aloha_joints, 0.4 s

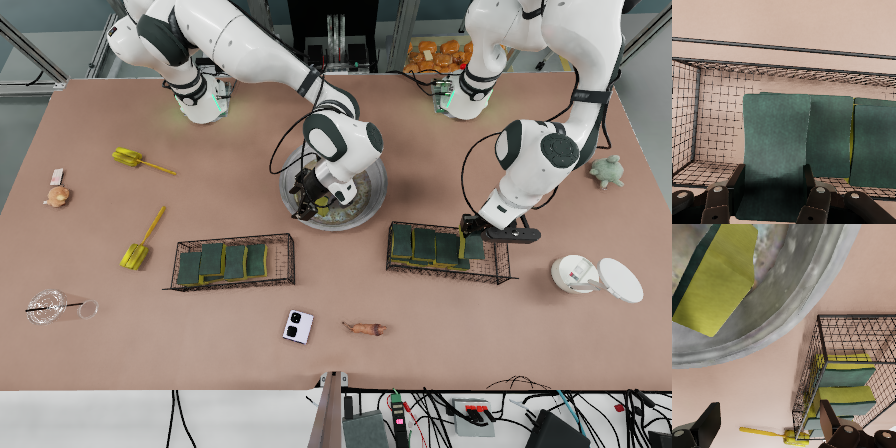R joints 46 46 10 -72 -36 86 -34, 485 -119 147, 13 -63 -77, 99 14 6, 83. L joints -26 12 15 -127 -5 148 -6, 580 419 146, 14 -3 -99, -4 -100 3, 50. Camera 829 25 931, -34 -1 -94, 0 100 -1
[-0.462, 0.210, 0.255, -2.211, -0.087, 2.590, -0.098, 0.55, 0.800, 0.801, 0.170, -1.248, -0.624, 1.503, -0.590, 0.93]

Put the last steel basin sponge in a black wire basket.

[-0.424, 0.256, 0.243, -2.240, -0.108, 2.771, 0.026, 0.10, 1.079, 0.842, 0.166, -1.421, -1.063, 1.504, -0.735, 0.93]
